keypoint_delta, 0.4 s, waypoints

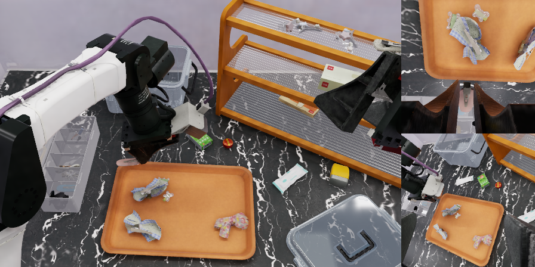R 204 373 376, -42 21 88, 82 49 28, 92. L -111 610 463, 23 97 -3, 5 -4 -100, 13. Camera 734, 0 76 65, 100 0 0

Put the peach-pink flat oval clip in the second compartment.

R500500500500500500500500500 L317508499571470509575468496
